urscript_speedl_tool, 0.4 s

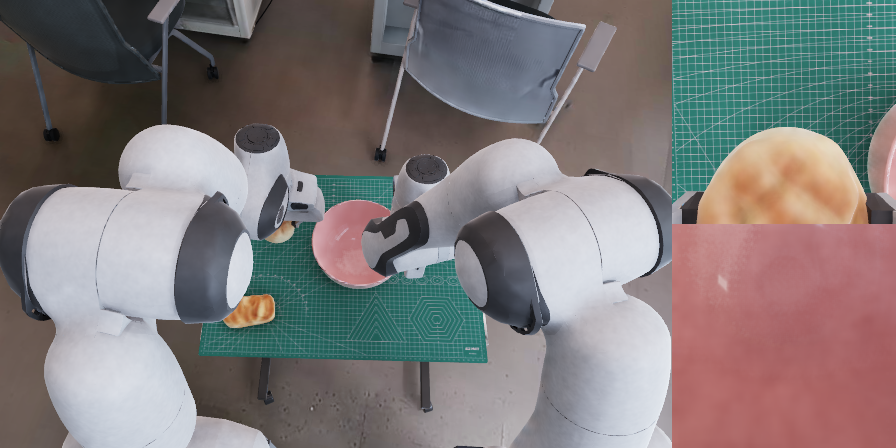R 151 1034 497, 0 100 0, -5 0 100, 77. L -120 968 511, 0 100 0, 100 0 -5, 67. Camera 1120, 0 89 46, 100 0 0

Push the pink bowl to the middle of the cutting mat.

speedl(in_tool([0.036, -0.001, 0.000, 0.00, 0.00, 0.00]), a=5) # right
rq_move(0) # right
speedl(in_tool([0.000, 0.001, -0.001, -0.01, 0.00, 0.00]), a=5) # left
rq_move(51) # left
